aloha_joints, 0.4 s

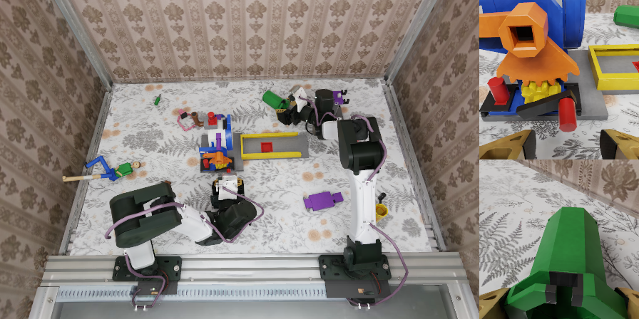R joints 6 140 85 30 -41 -16, 581 -140 36, 62 72 -32, 75 -66 0, 63. L joints -69 101 29 36 -67 -34, 254 63 72, 97 3 -25, 3 -100 -1, 42. Camera -158 1 948, 49 3 -87, 0 -100 -3
[-1.196, 1.767, 0.510, 0.625, -1.172, -0.586, 0.45, 0.099, 2.439, 1.491, 0.528, -0.710, -0.281, 0.67]

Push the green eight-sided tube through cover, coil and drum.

[-1.196, 1.767, 0.510, 0.625, -1.172, -0.586, 0.45, 0.115, 2.239, 1.518, 0.098, -0.858, -0.517, 0.24]
